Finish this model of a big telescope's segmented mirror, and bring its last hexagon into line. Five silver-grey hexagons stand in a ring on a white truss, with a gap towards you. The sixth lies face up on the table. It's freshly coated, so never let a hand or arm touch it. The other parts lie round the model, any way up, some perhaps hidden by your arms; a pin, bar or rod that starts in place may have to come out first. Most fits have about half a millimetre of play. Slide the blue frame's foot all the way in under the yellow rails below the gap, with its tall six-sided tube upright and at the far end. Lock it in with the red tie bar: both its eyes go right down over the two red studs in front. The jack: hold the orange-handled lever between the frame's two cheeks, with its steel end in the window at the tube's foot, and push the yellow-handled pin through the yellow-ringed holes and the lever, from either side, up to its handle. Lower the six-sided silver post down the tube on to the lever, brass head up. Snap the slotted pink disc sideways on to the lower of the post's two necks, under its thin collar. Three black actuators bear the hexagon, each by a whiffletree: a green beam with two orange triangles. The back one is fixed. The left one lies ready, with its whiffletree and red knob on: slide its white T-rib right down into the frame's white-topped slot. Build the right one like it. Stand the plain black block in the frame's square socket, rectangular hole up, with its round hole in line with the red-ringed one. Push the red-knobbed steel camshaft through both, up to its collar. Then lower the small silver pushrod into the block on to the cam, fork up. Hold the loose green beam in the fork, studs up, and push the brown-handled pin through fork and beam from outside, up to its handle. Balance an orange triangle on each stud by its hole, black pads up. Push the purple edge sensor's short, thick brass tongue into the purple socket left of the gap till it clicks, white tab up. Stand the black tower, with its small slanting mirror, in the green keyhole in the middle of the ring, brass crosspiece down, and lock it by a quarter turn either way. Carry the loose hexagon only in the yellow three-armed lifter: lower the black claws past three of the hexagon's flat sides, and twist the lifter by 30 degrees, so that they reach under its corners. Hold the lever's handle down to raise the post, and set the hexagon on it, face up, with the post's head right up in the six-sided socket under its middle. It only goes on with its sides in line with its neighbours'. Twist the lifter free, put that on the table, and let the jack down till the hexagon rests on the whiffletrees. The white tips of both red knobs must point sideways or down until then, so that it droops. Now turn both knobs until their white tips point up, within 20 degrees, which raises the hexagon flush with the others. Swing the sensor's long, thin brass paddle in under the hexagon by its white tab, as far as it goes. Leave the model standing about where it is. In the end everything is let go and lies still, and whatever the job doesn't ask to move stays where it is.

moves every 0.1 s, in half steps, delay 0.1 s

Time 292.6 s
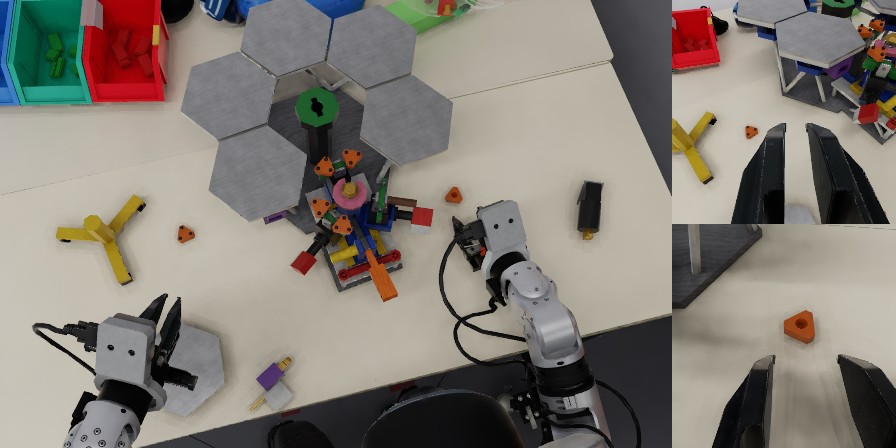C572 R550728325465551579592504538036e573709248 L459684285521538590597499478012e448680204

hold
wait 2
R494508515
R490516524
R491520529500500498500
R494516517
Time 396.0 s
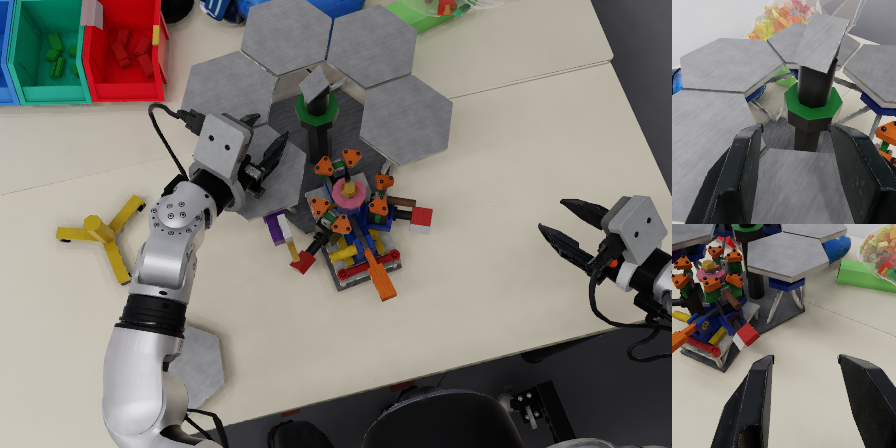C572 R563685312432538562569504573037e600681242 L481686334546529584588498453038e452670251

L451486457504472493500
L452488461505474495500
L453484464505474495500
L443488462507468496500
L452486470505474495500
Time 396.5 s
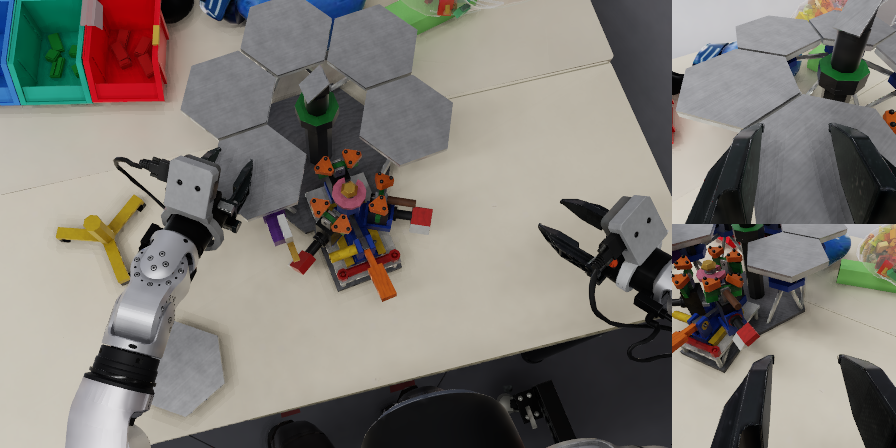C572 R563685312432538562569504573037e600681242 L470688326528529591596498471038e446670240

L452488470507472496500
L440492467507466498500
L451494474507472498500
L456492477507472498500
L445498474507466498500
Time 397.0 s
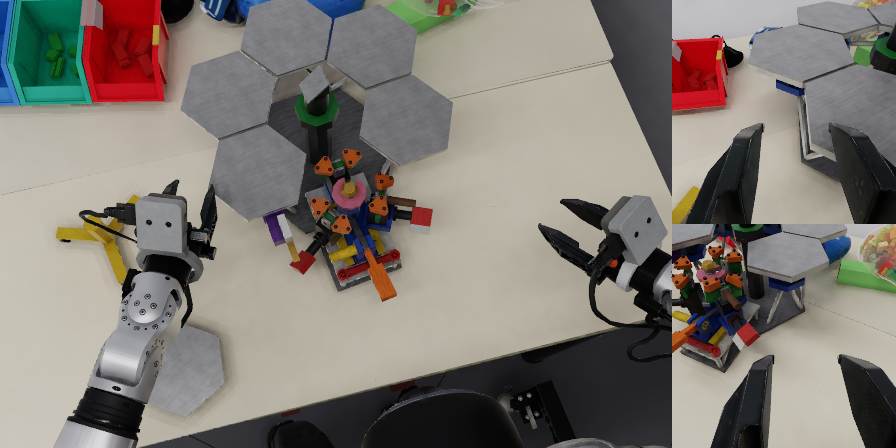C572 R563685312432538562569504573037e600681242 L460689320509528596600498491038e443668231

L432508467504458499500
L435508472507458498500
L438512475506456499500
L438516477506456499500
L441522481506456501500
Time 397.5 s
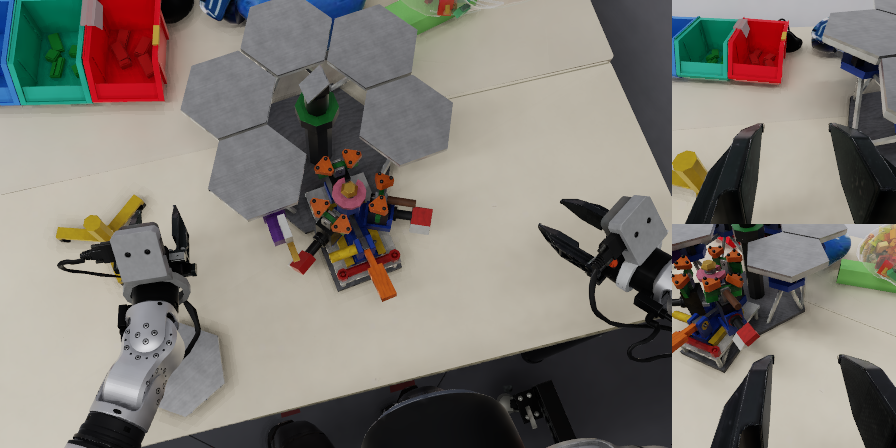C572 R563685312432538562569504573037e600681242 L446695314479528594597497523038e443669227

L443530482504456501500
L446536487503456503500
L444538486503454503500
L447544489501454502500
L450546492501454504500
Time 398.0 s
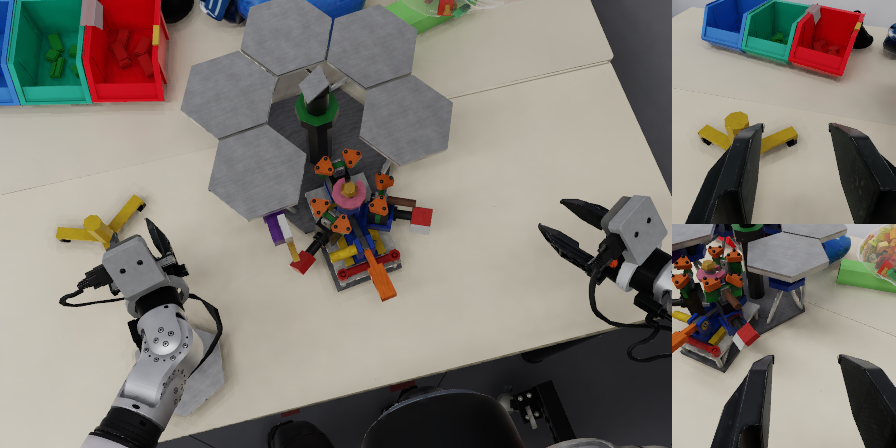C572 R563685312432538562569504573037e600681242 L435706312449528581584495555038e445678230

L454544495501458504500
L459534500503462505500
L463528499501468504500
L471522499501474504500
L476518498501478504500
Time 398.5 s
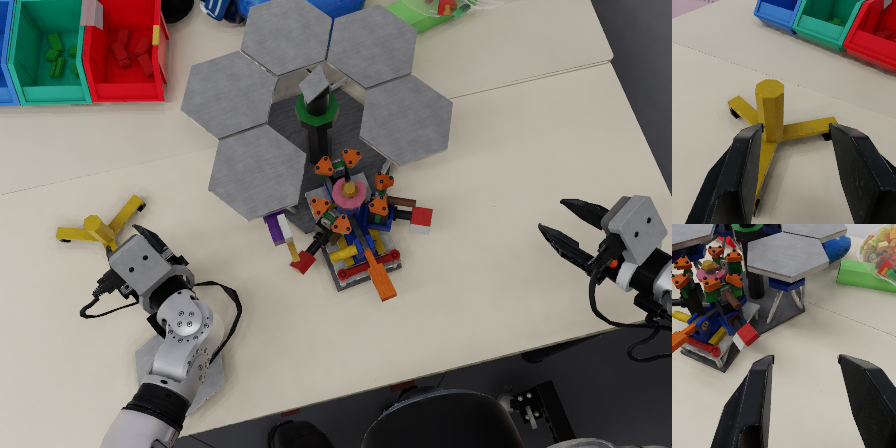C572 R563685312432538562569504573037e600681242 L430715312431529567569496572038e449686236

L482514500503482505500
L482510500503486505500
L484508500501486504500
L485508501501488502500
L485510501501488502500
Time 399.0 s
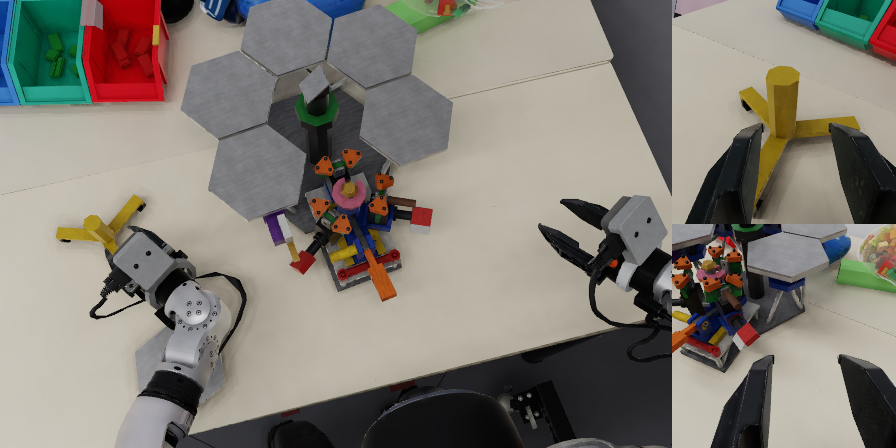C572 R563685312432538562569504573037e600681242 L428718313426528561563497578038e452689239

L486508499501490502500
L490502498501494502500
L493498496
L495496497
L495496497
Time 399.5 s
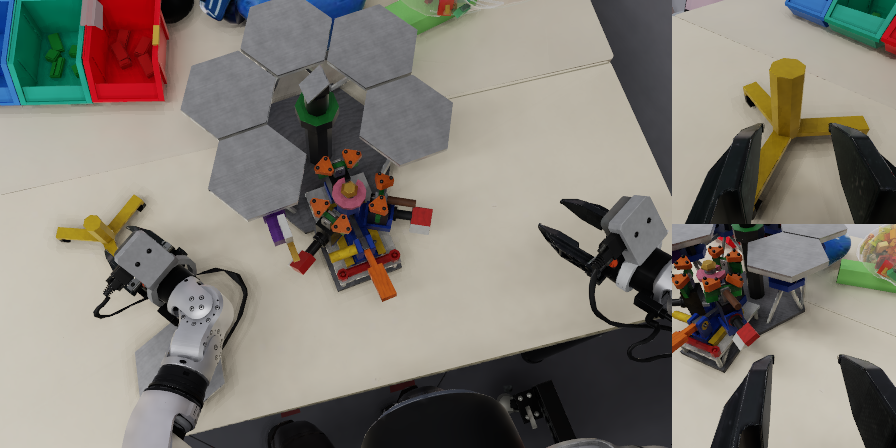C572 R563685312432538562569504573037e600681242 L427719313424528558560497580038e453690241

L495496497
L495496497
L495498497
L496498499
hold
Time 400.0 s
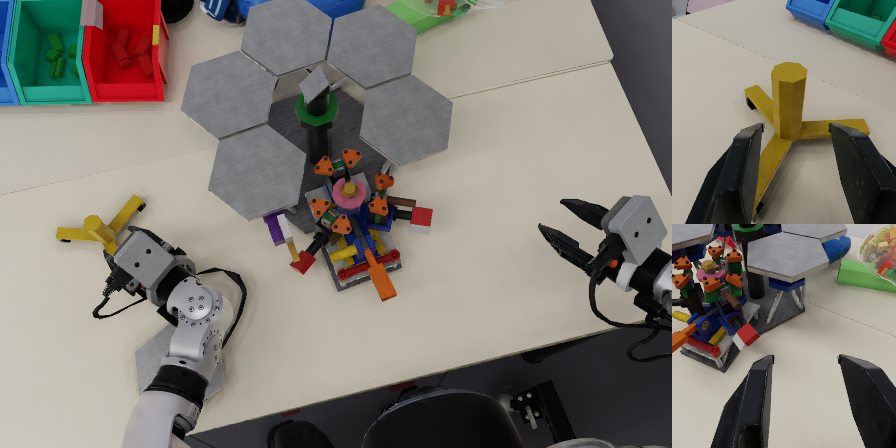C572 R563685312432538562569504573037e600681242 L426719313423527558560497580038e454691241

hold
hold
L486506507500494502500
L474510514500490502500
L469510519500490502500
L480504514
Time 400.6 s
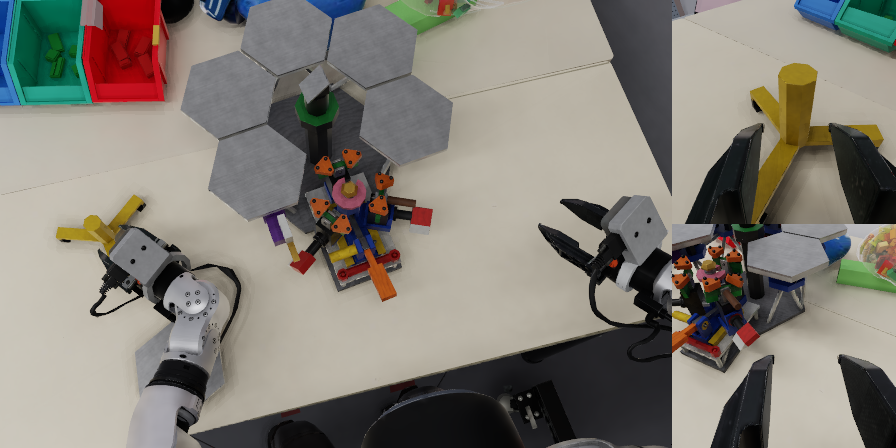C572 R563685312432538562569504573037e600681242 L422721315420526554555498583038e455691244

L485504511
L488502514
L488502516502500500500
L491502512
L493502513
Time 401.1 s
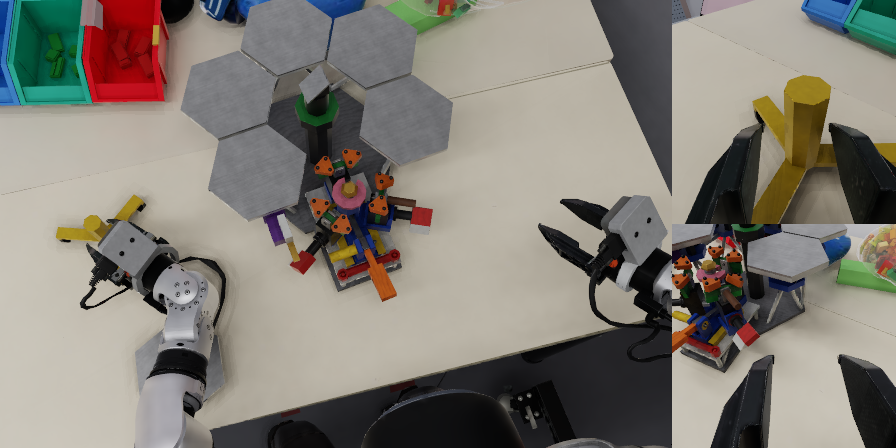C572 R563685312432538562569504573037e600681242 L419722316419526553554499584038e457691246

L492500515
L492500515
L496500509
L500500508502500499463
L504498507502500499463
